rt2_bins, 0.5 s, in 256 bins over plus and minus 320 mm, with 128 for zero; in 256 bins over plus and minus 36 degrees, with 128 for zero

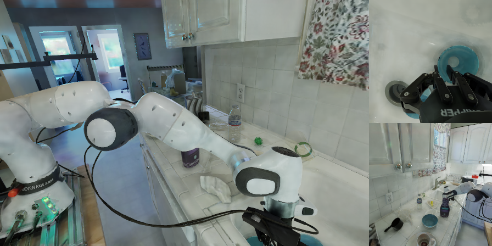R 564 -510 -139, -15 -13 -98, -20 98 -10, 28. Camera 187 -693 476, 45 80 -39, 85 -52 -8

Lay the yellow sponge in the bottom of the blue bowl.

0 128 128 132 128 128 128 173
